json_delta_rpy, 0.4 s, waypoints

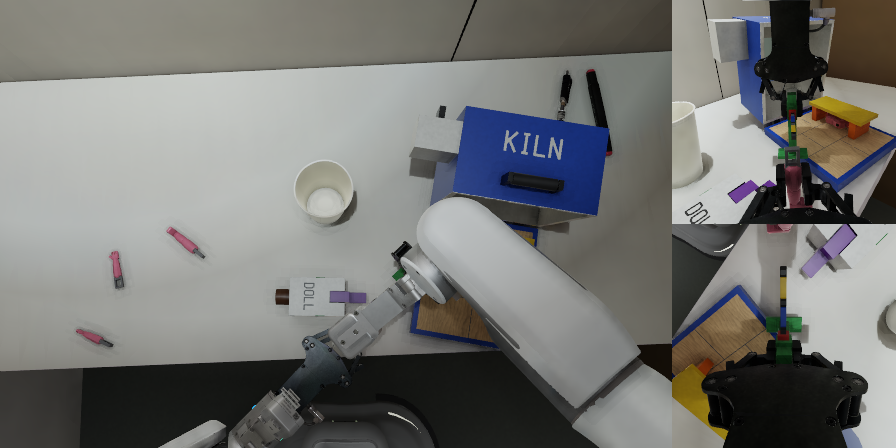R 518 -94 116, 0 1 -100, 72 69 1, 14. L 437 -8 94, 72 -69 -4, -70 -72 1, 14. Camera 444 10 866, 19 1 -98, 1 -100 -1

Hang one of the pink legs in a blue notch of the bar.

{"right": {"position": {"x": -0.2, "y": 0.6, "z": -0.2}, "rotation": {"roll": -0.1, "pitch": 0.1, "yaw": 0.2}, "grip": 0.00}, "left": {"position": {"x": 13.9, "y": -20.4, "z": -6.5}, "rotation": {"roll": -0.9, "pitch": -2.0, "yaw": 0.1}, "grip": 0.00}}
